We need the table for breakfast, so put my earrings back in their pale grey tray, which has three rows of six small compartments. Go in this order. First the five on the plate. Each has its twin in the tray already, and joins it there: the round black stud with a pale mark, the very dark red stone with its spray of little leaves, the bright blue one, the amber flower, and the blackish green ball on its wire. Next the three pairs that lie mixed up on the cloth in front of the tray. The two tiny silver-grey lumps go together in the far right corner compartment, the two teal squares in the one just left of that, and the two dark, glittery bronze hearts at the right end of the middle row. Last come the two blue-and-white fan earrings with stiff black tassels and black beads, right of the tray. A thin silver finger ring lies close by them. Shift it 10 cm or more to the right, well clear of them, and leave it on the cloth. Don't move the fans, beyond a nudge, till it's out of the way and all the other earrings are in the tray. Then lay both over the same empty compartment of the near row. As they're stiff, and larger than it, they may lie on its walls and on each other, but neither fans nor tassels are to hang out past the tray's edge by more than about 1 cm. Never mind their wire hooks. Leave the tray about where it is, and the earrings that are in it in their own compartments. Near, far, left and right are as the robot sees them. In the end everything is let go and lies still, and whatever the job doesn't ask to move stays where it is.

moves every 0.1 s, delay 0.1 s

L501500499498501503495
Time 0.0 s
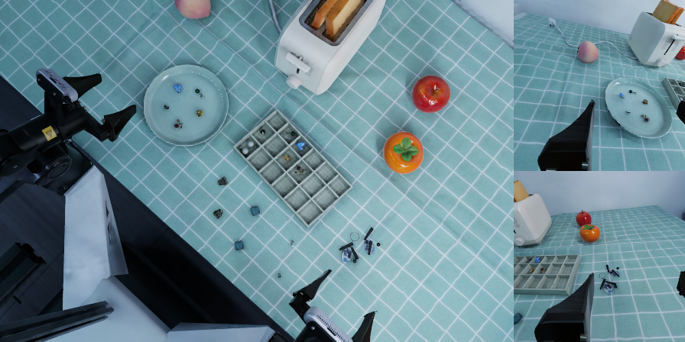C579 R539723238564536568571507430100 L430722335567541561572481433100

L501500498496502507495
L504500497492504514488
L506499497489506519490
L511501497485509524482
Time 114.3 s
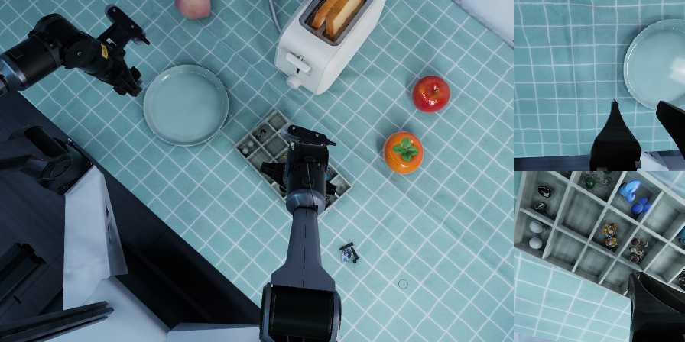C579 R517744289501600497595498468006 L434725344515598516571501429049

R501498501
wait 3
R500502501
R500504502
R500504502
R500504501
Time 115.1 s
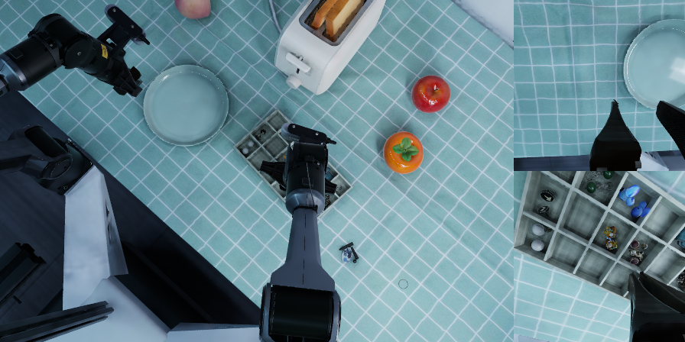C579 R517744290501600498595498468006 L434725344515598516571501429049

R500504499
R500504499
R500503499499500500514
R500503498499500500509
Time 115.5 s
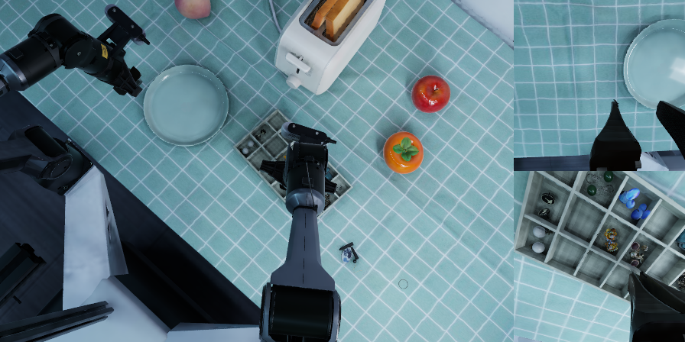C579 R517744290501600499595499468007 L434725344515598516571501429049

R500502499499500500506
hold
hold
hold
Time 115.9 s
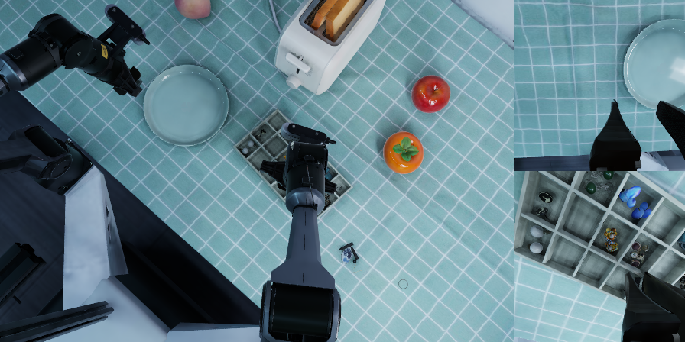C579 R517745290501600498595498468015 L434725344515598516571501429049

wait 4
R500490499
R501481498
R514479482500504500513
R526478464500508500513
R539486445500513500532
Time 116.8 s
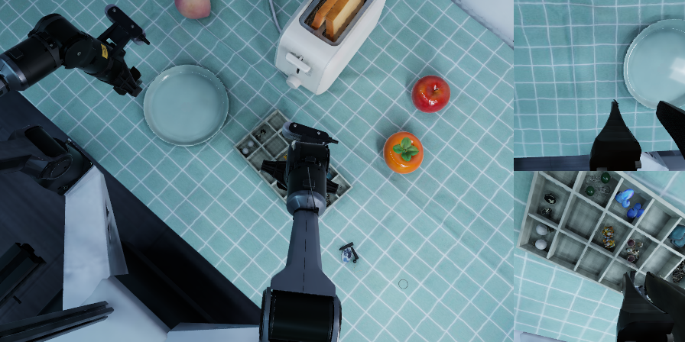C579 R518740288501600499594499466024 L434725344515598516571501429049

R547494434499515500526
R546502435500514500521
R543506441501513500510
R535509454502510500500
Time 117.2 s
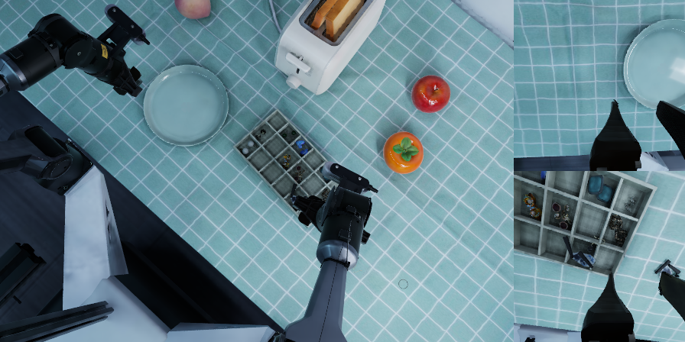C579 R532738267500600497586498450057 L434725344515598516571501429049

R529512463502508500500
R519513476502505500500
R512513485502503500500
R506508493
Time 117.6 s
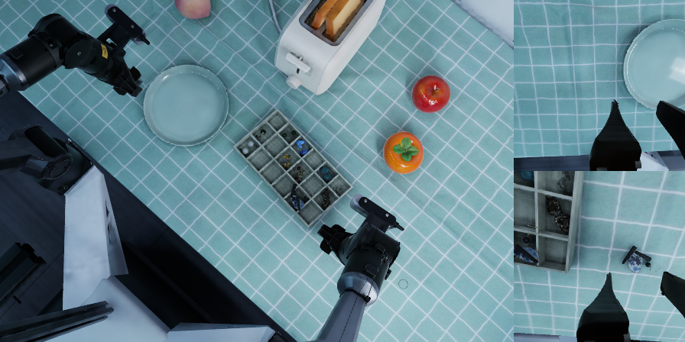C579 R541742255500600497581498442060 L434725344515598516571501429049

R503504497
R500502499
hold
R499501499
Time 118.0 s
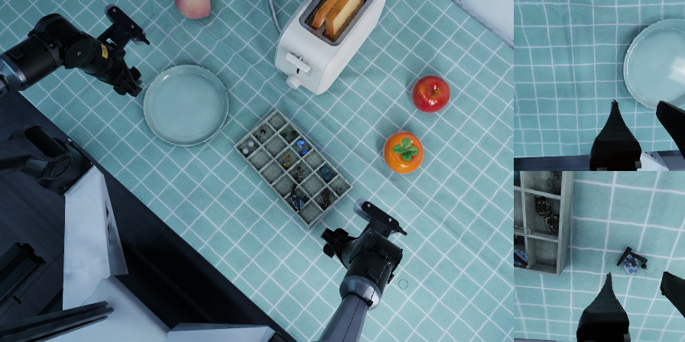C579 R542744254501600498581498442060 L434725344515598516571501429049

R499501499
hold
hold
hold
hold
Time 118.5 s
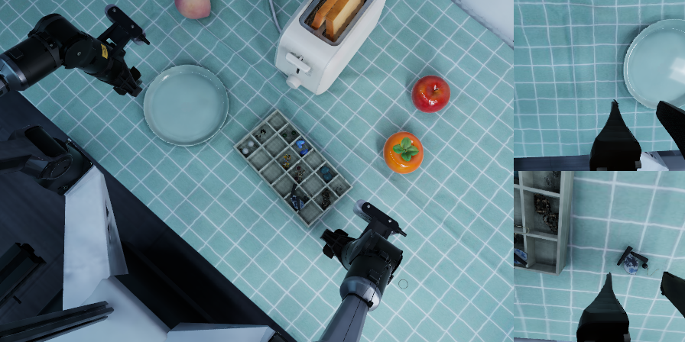C579 R542744254500600499581499442060 L434725344515598516571501429049

R504503505
R508507511
R508512511
R507515510
R505515507
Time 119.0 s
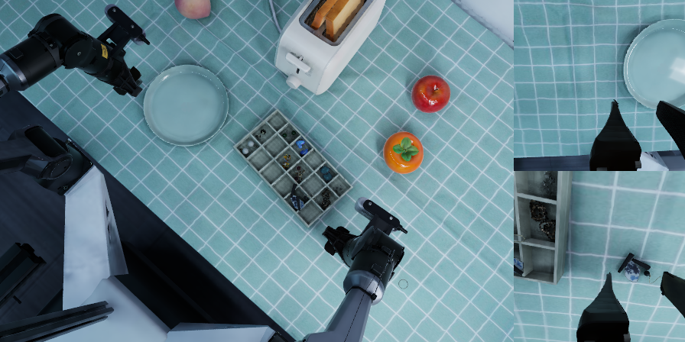C579 R543746255500600498581499441060 L434725344515598516571501429049

R504515504
R502512502
R500510500
R500506500
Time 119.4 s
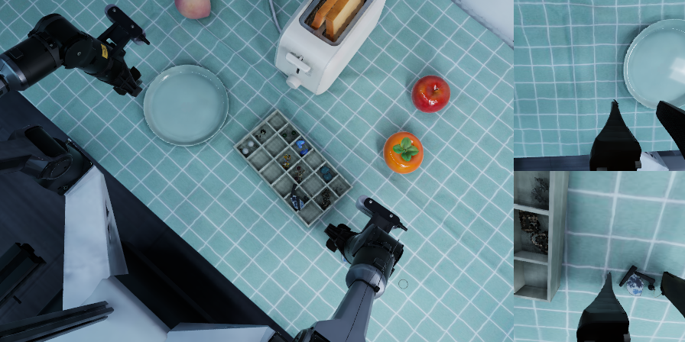C579 R544751257501600500581499441060 L434725344515598516571501429049

R499504499
R499502499
R499502499
R499502500
R499502500
hold
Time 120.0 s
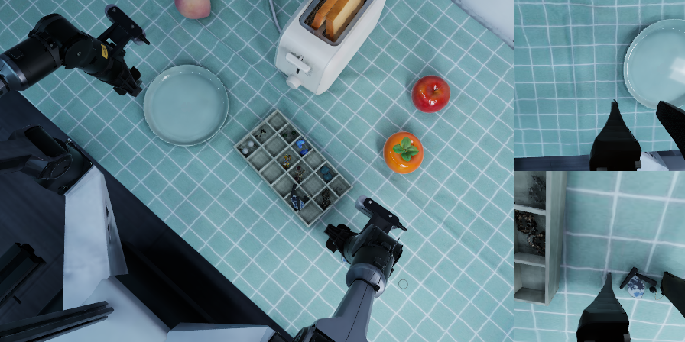C579 R544752257501600499581499441060 L434725344515598516571501429049

hold
hold
R500501500499500500473
R500501500499500500473
R500500500499500500485
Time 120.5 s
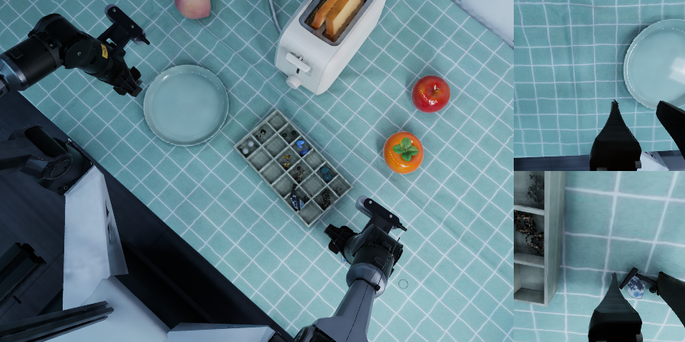C579 R545752257501600499581499441045 L434725344515598516571501429049

R500501499500500500493
R500501499500500500493
R500500500500500500493
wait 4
R500491500
R500481500
R492465507
R485451516500499499490
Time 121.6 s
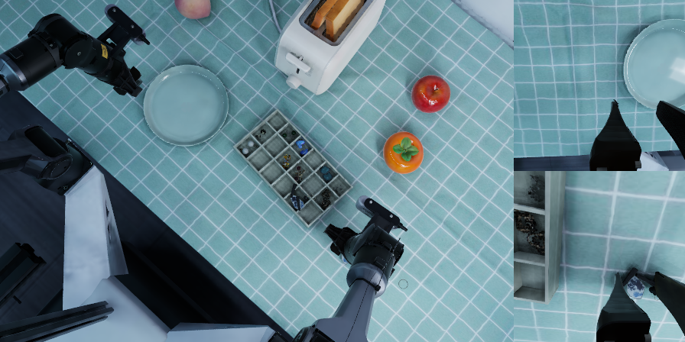C579 R544750257500600499581499441041 L434725344515598516571501429049

R469455533
R456465545500498499490
R452480549
R453491547500498499490
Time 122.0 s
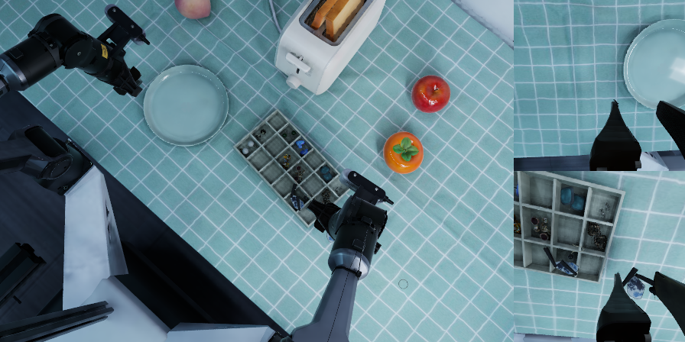C579 R534738269500600499582499443041 L434725344515598516571501429049

R462500539
R469505532
R481507521
R489508515
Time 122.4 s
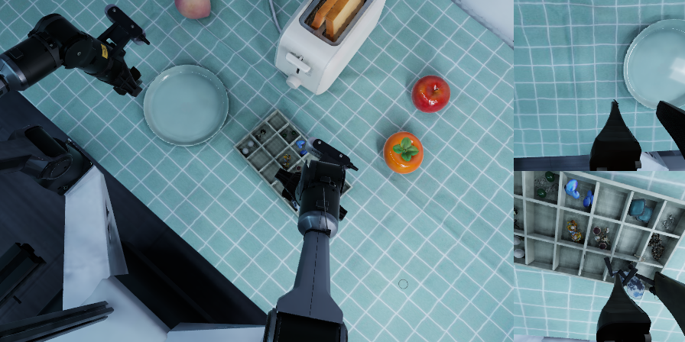C579 R521740282500600497583498445041 L434725344515598516571501429049

R496503509
R500498507503499499490
R502495506503499499490
R502494506503499499490
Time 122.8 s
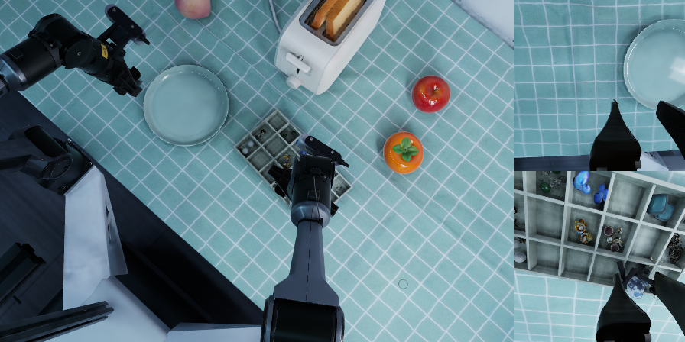C579 R518743283500600495583497444041 L434725344515598516571501429049

R502494505503499499490
R502494505
R502494504
R502495503
R501496502
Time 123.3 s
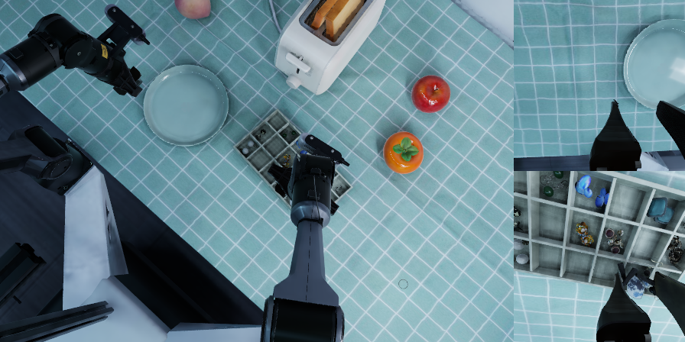C579 R518743284500600497583498444041 L434725344515598516571501429049

R501497502
R501498501
hold
hold
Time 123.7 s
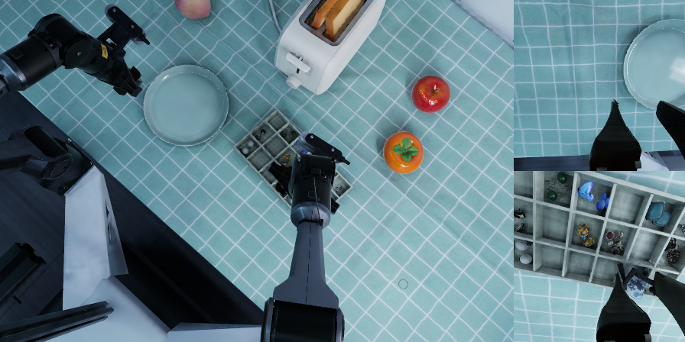C579 R519742285501600498583498445041 L434725344515598516571501429049

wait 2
R500503500
R501506500
R500505499
R500505498
R500505497
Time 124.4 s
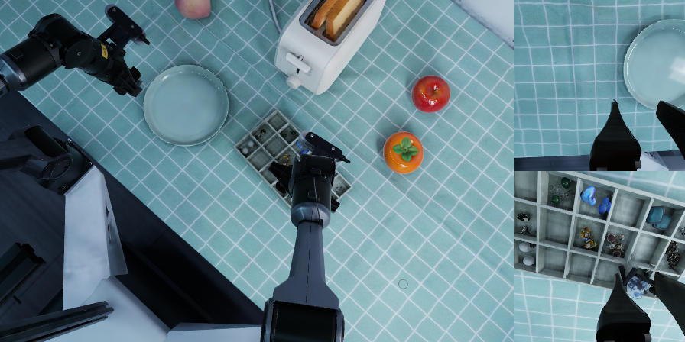C579 R519742286501600500583499445041 L434725344515598516571501429049

R500505496
R499505496498500500514
R499505496498500500513
R500505496498501500509
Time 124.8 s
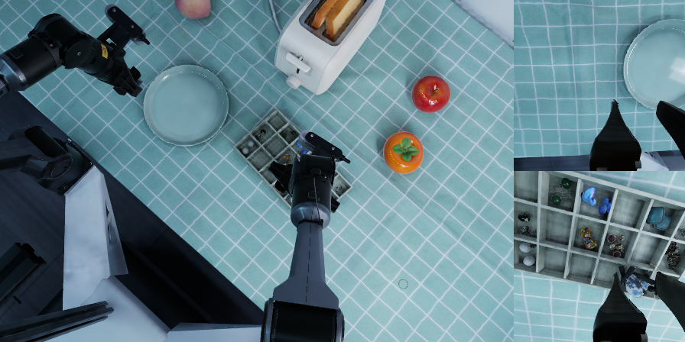C579 R519742286501600500584499445048 L434725344515598516571501429049

R500504497
R500503498
R500502499
hold
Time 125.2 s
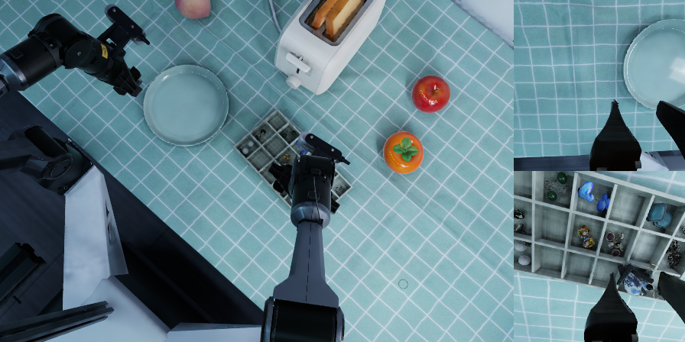C579 R519743285501600498584498445053 L434725344515598516571501429049

hold
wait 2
R500492500
R500483500
R502468494
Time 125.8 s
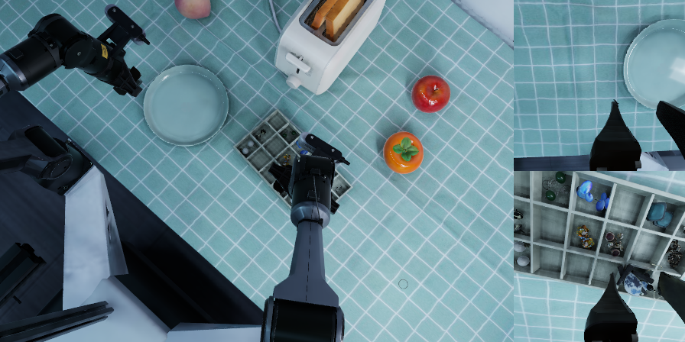C579 R519743285501600498583498445053 L434725344515598516571501429049

R504454488502499499500
R510451469505498497500
R518454452507498495500
R523467438508498494500
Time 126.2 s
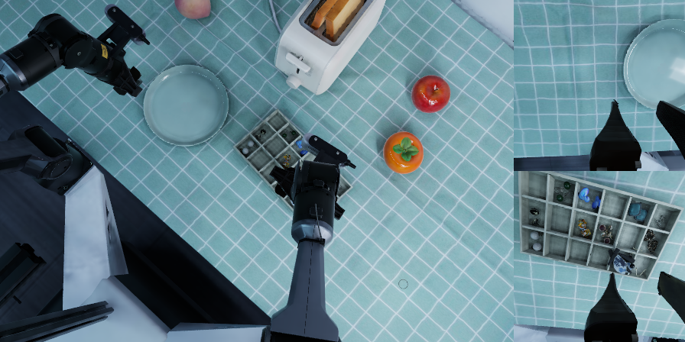C579 R520730280503600503583499445053 L434725344515598516571501429049

R524479432508498494500
R522491436508497494500
R520498443508497494500
R517504456508497495500
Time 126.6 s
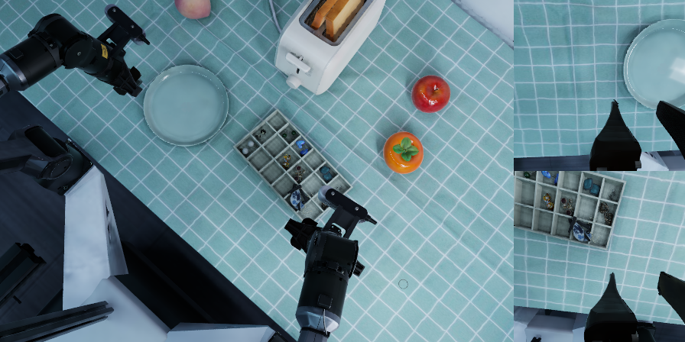C579 R527724257509599511584499445053 L434725344515598516571501429049

R514508466507497496500
R508509479505497497500
R504509488504498499500
R502505496504499500500
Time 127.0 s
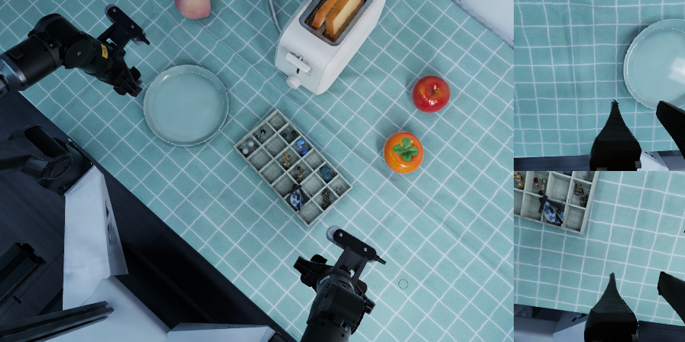C579 R532727245513598516585497447053 L434725344515598516571501429049

R500501500503499500500
R499498503503499500500
R499497503
R499497503
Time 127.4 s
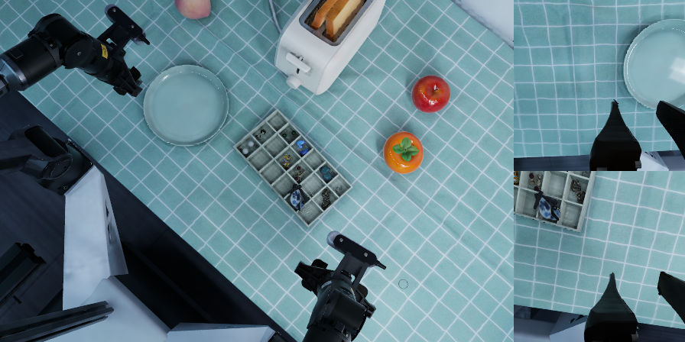C579 R532728244514598517585497448053 L434725344515598516571501429049

R499497502
R499498502
hold
hold
